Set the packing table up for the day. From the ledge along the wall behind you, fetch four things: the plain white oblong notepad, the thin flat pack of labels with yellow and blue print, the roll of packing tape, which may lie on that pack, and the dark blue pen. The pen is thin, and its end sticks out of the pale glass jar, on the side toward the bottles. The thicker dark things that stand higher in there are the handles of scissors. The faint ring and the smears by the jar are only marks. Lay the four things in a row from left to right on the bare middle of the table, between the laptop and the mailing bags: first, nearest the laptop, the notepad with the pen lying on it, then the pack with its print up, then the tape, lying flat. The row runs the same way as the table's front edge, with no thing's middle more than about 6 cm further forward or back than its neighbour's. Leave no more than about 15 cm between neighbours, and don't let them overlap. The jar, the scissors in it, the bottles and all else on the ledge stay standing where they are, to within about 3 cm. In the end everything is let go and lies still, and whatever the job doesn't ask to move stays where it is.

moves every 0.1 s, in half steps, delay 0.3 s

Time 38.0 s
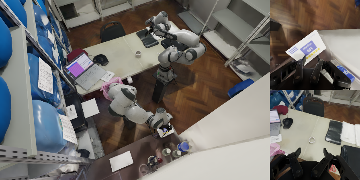C561 R536763580466589532570501571089e632716464 L579847325530592473592465481050e477708341

L499466548478562448500
L499464551478562445500
L502464551478560445500
L506464549480558446500
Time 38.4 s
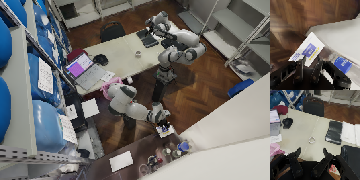C561 R536763580466589532570501571089e632716464 L577846330535583457577449463050e477706343

L513466550481554448500
L520490548484544453505
L521514544491538461505
L523540532496524473500
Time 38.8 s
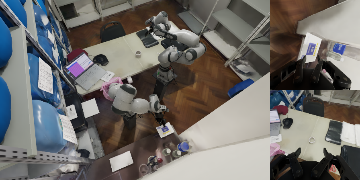C561 R536763580466589532570501571089e632716464 L572843336534569435548429449050e482706345

L523558522501514483500
L528566513505506491500
L536566507505502491500
L540556508505500491500
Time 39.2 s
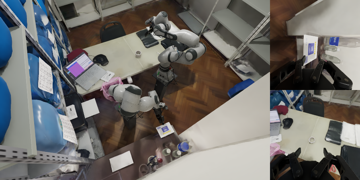C561 R536763580466589532570501571089e632716464 L570845341531557424526418449055e494710343

L542546509504498493500
L542528512504498493500
L542516512504498493500
L544506510502498491500
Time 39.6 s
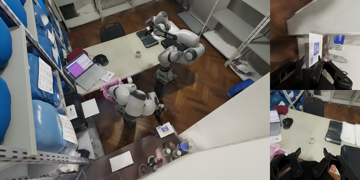C561 R536763580466589532570501571089e632716464 L568853340530557424525418448055e500717339

L542500509502496491500
L542500509502496491500
L541500511502496491500
L534502510502498494500
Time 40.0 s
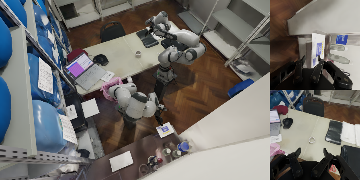C561 R536763580466589532570501571089e632716464 L569856341529558424525419447055e502721337

L523502506
L513500506
L506498502
hold
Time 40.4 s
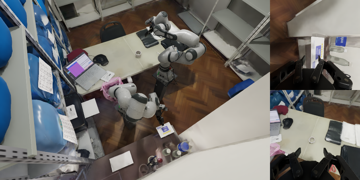C561 R536763580466589532570501571089e632716464 L572856341532558425523418447055e502722337

L498496499
L498496499
L497496497
L497496497
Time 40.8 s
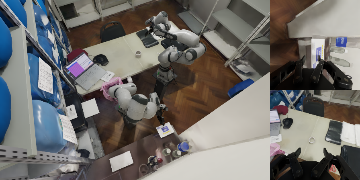C561 R536763580466589532570501571089e632716464 L574857342532558425522418446055e503724336

L497496497
L497496497
L497496497
L497496497
L499498489
L503498481
L509498474
L515500466
L521502463
L524504462
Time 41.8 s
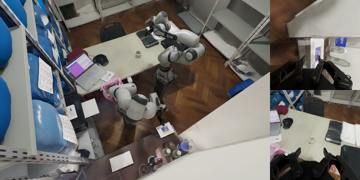C561 R536763580466589532570501571089e632716464 L574856341532557424522418447055e502724335

L521506465
L519508469
L515510479
L512510489
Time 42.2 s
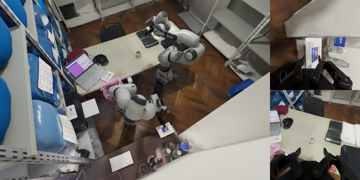C561 R536763580466589532570501571089e632716464 L576855336531557424522418448055e500723335

L509508495
L508508496
L508496496
L509486495
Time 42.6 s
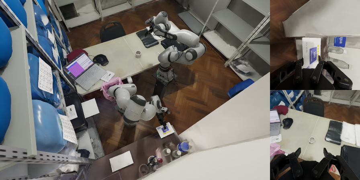C561 R536763580466589532570501571089e632716464 L577855333531557424522418448055e499723334

L508468494
L506452492
L502450494
L495452496
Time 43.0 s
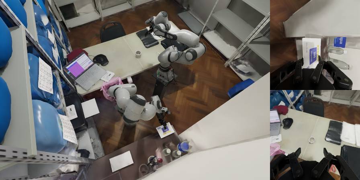C561 R536763580466589532570501571089e632716464 L578855332532557424522418447055e498722335

L490468499
L489482504
L488492505502502501460
L488498508502502501460
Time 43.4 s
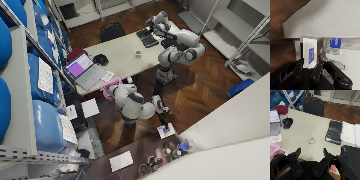C561 R536763580466589532570501571089e632716464 L580848331533557425522418447055e495718336

L489500507502502501460
L491498505502502501460
L493498505502502501468
L495496503502502501478
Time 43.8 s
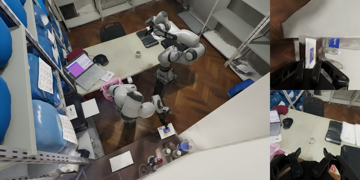C561 R536763580466589532570501571089e632716464 L580847331533557425522418448036e494716338

L497496500500500500488
L497502503501500498493
L496506505503500500493
L496508505503502500493
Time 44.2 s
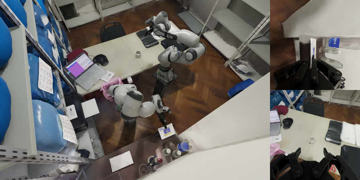C561 R536763580466589532570501571089e632716464 L579846331532557424523418448007e494715338

L497506503
L497506503
L499506502
L499506502
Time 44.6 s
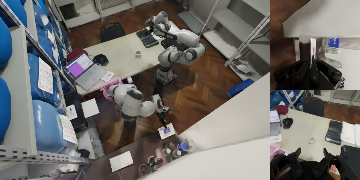C561 R536763580466589532570501571089e632716464 L579846331532557425523418448007e494715339

L499492502
L497480503
L498452506
L498428506
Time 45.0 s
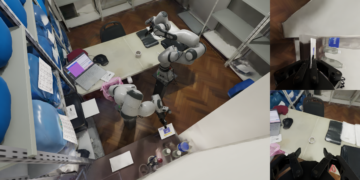C561 R536763580466589532570501571089e632716464 L579846331532557425522418447007e494714339

L497424503
L498430496493494502493
L499448492490494502493
L502466488490494502493
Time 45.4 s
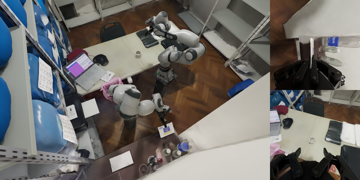C561 R536763580466589532570501571089e633716464 L578842333531560426520420444007e491712341

L503476490492494504493
L508482491493494502493
L508482491493494502493
L509482489493494502493
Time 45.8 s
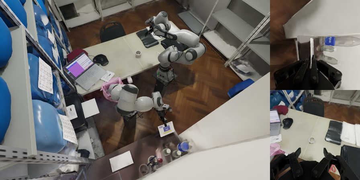C561 R536763580466589532570501571089e633716464 L577837334531559426520420444007e487707345

L509484492493496502493
L508488494496496502493
L505492497
L504496498
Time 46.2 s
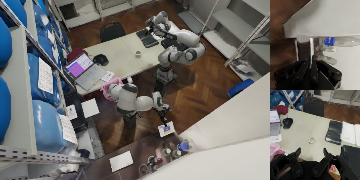C561 R536763580466589532570501571089e633716464 L577836333531559426521419445007e487706346

hold
hold
hold
hold
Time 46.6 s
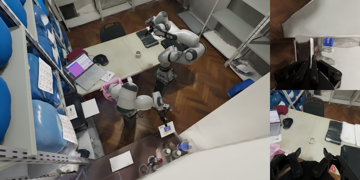C561 R536763580466589532570501571089e633716464 L578834333532557425523418447007e486705347

L502498510
L500496518500500503493
L496488549502498507493
L491480573501498511493
L484470612501496517493
L478460635499494520493
L468454653495492522493
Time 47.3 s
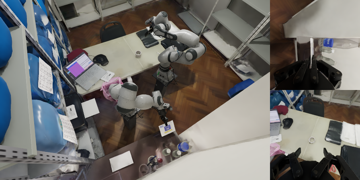C561 R536763580466589532570501571089e633716464 L578833336532559426524419446007e487704348

L463454662492490525493
L455456666489486522493
L452458666489484519493
L445462662489482517493
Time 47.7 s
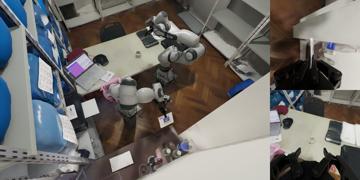C561 R536763580466589532570501571089e633716464 L577828358529565430534424445007e489701353

L439466660488480514493
L433470658487476510493
L430472655486474507493
L424476653486470501493
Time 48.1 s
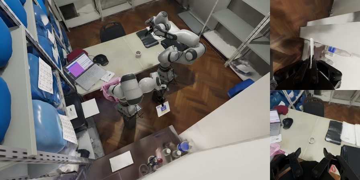C561 R536763580466589532570501571089e633716464 L571823385530567432546427450007e494698362

L421480650487470497493
L419482649489468491493
L418486648491468489493
L419488649493466486493
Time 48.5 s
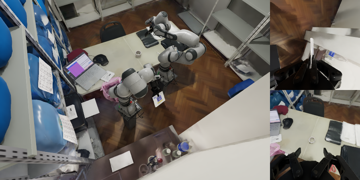C561 R536763580466589532570501571089e633716464 L562820409536567435557429458007e499695371

L423492654496466486493
L423492657500466484493
L425494659503466484493
L425494661504466483493
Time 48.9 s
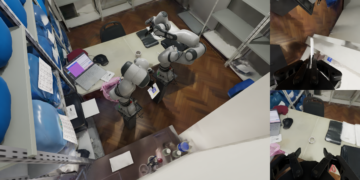C561 R536763580466589532570501571089e633716464 L547820436551565444564428474007e499691389

L426496660506466484493
L428496664507466482493
L429498665507464482493
L433500668506464484493
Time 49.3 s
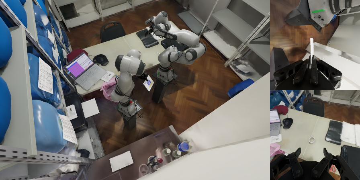C561 R536763580466589532570501571089e633716464 L533821461563566459567427485007e488688407

L434502669506464484493
L436506670506464484493
L434508672506466484493
L433510673506466487493e388562581
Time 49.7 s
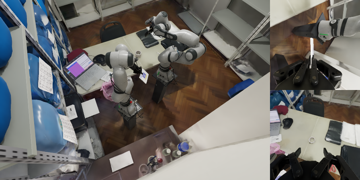C561 R536763580466589532570501571089e633716464 L520822486572565477566425494007e469690420

L432512675506468487493e403568578
L432516678506468490493
L435518678506468490493
L434520679506468492493
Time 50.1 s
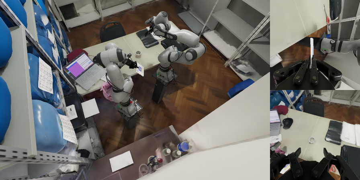C561 R536763580466589532570501571089e633716464 L508825510578563495563422505007e451696431

L432522681506468492493
L429524681506470492493
L428526682508470494493
L433526671508470494493
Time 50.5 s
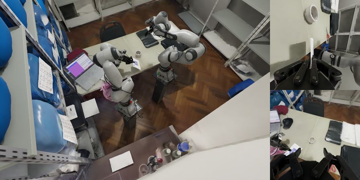C561 R536763580466589532570501571089e633716464 L497829532578561510560421513007e442704440

L437526659507472495493
L449520635507478495493
L458512619505482497493
L470502592505488497493
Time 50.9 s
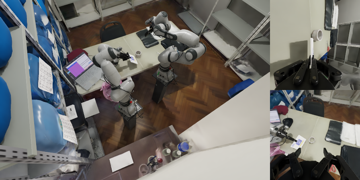C561 R536763580466589532570501571089e633716464 L486834556576560526556420522007e435716449

L478494570504492498493
L487486547504496498493
L491482532
L495478522
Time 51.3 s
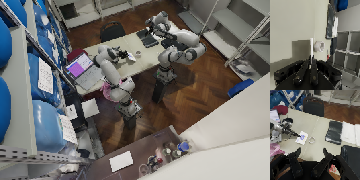C561 R536763580466589532570501571089e633716464 L478840573573559536552419527007e433727456

L496478517
L497478516
L497478516
L498480512
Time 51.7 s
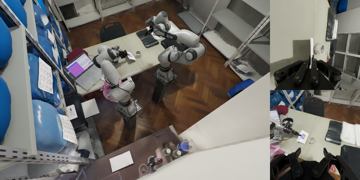C561 R536763580466589532570501571089e633716464 L477841576572558538551419528007e432729458

L500484506
L503490500
L504492495
L502496494
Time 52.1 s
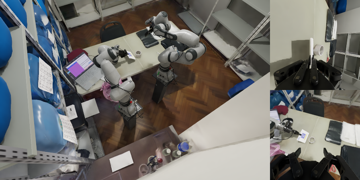C561 R536763580466589532570501571089e633716464 L476839578572558538551419527007e433729458

L501496496
L498496496
L498498496
L497498497
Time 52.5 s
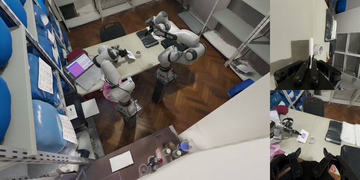C561 R536763580466589532570501571089e633716464 L477838578572558538551418527007e433729458

L497498497
L497498497
L498498496
hold
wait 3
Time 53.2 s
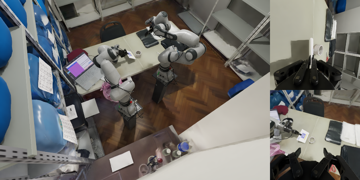C561 R536763580466589532570501571089e633716464 L477838578573557538551418527007e433729458

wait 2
L503508497
L501514498
L501522498
L500530500
L499538502
L498544506
L498544509
L498542512
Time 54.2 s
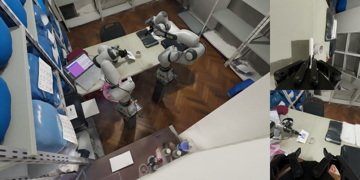C561 R536763580466589532570501571089e633716464 L477839577573558537551418527007e432729458

L497534516506500502493
L496526517507500504493
L493520520507498504493
L495518522507498504493
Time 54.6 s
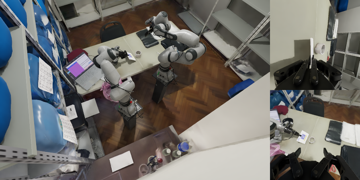C561 R536763580466589532570501571089e633716464 L477843575574557536550418529007e432731458

L492524519505498507515
L490532518502500510515
L490540515500500513529
L488546514497500516520
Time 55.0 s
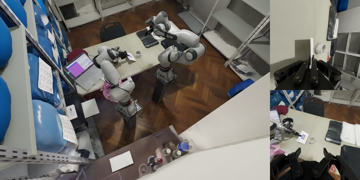C561 R536763580466589532570501571089e633716464 L477844575573558536550418529007e432732459

L488548511495498519516
L487548510492498519506
L476540504490496518505
L466532497492496516500
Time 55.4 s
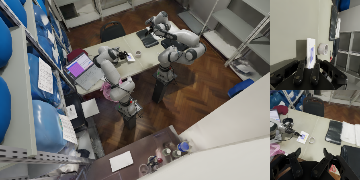C561 R536763580466589532570501571089e633716464 L476847575570562535555421528035e433732460

L455522491493496515500
L448512485493496515500
L446482481494498513500
L450454476494498510500
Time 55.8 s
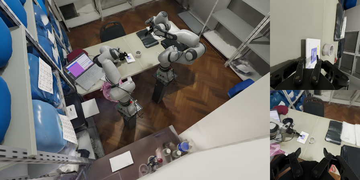C561 R536763580466589532570501571089e633716464 L473852574566568533560426531041e435732461

L462430471494500508500
L469418466493500505500
L477432465495500503500
L484450466495500503500
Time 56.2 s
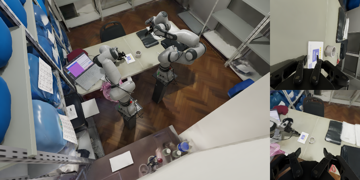C561 R536763580466589532570501571089e633716464 L466851574562571533563430532042e435730460

L492478470493500502500
L498496472494500500500
L501506477
L500508482
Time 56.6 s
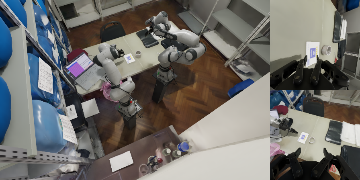C561 R536763580466589532570501571089e633716464 L461839572561572533565431532042e437722455

L500508484
L499506486
L499504489
L499502492
